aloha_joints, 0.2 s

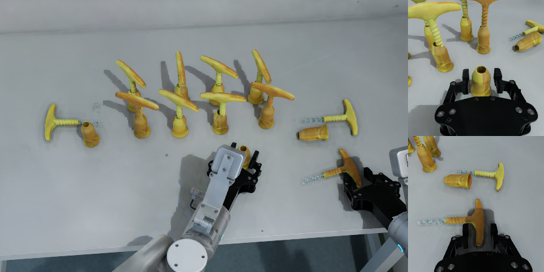R joints 15 43 -25 -84 43 20 4, 582 -290 16, 85 26 -47, 29 -96 0, 32. L joints -33 2 54 -61 -30 3 18, 619 -79 35, 89 -39 -22, -40 -92 -1, 35. Camera 149 1 870, 52 -1 -85, -1 -100 1
[-0.569, 0.042, 0.942, -1.066, -0.528, 0.058, 0.321, 0.50, 0.253, 0.753, -0.432, -1.461, 0.759, 0.353, 0.068, 0.46]

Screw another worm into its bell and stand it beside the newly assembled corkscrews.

[-0.594, 0.059, 0.993, -1.063, -0.573, 0.046, 0.345, 0.00, 0.255, 0.744, -0.440, -1.448, 0.752, 0.342, 0.069, 0.00]
